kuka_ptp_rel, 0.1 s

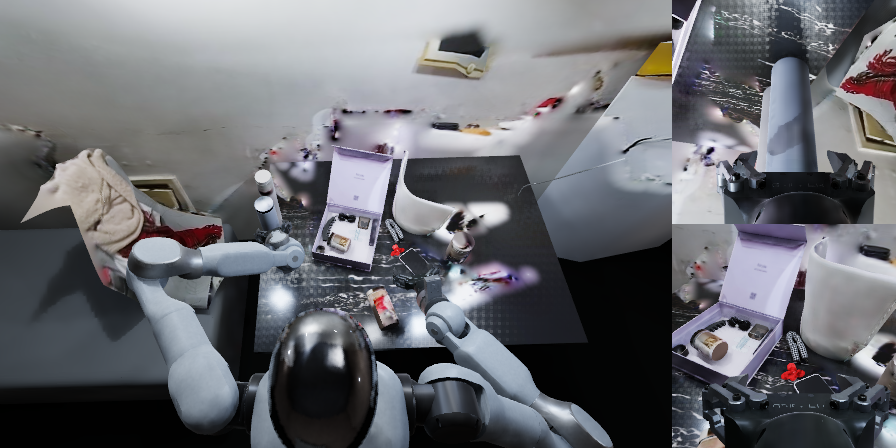R joints -85 31 18 133 63 -30 35, 444 -243 186, 81 13 -57, 18 -98 3, 102. L joints -20 -51 90 -101 55 24 71, 615 227 159, 71 30 -63, -39 92 0, 84. Camera -84 -23 1309, 52 1 -85, 0 -100 -2

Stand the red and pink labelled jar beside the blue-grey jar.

R: PTP_REL {A1 -0.41, A2 -1.64, A3 1.21, A4 -1.62, A5 0.01, A6 0.80, A7 -2.24}
L: PTP_REL {A1 -0.70, A2 0.07, A3 -0.54, A4 -1.96, A5 -0.59, A6 -0.03, A7 1.23}
L: GRIP(84.1)
